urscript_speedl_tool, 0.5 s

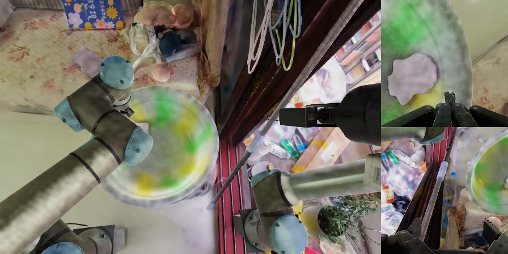R 232 308 165, -3 89 46, -100 1 -9, 88. L -246 644 346, -31 93 19, -77 -36 53, 0. Camera 1174, 5 92 40, 100 -5 0

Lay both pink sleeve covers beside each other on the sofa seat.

speedl(in_tool([0.000, 0.000, 0.000, 0.00, 0.00, 0.00]), a=5) # right
rq_move(0) # right
speedl(in_tool([0.039, -0.035, 0.034, -0.08, -0.02, -0.03]), a=5) # left
rq_move(255) # left
